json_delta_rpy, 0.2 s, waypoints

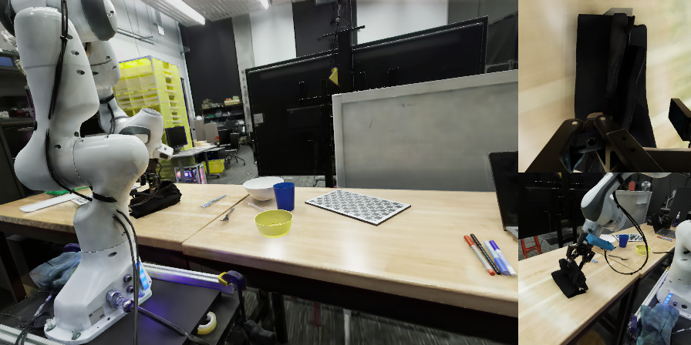R 414 275 110, 13 45 -88, 24 85 47, 59. Camera -385 -563 358, 91 36 -22, 34 -93 -12

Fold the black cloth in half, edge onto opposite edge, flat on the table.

{"arm": {"position": {"x": 8.6, "y": 14.2, "z": -1.5}, "rotation": {"roll": -8.1, "pitch": 2.2, "yaw": -2.1}, "grip": 0.59}}
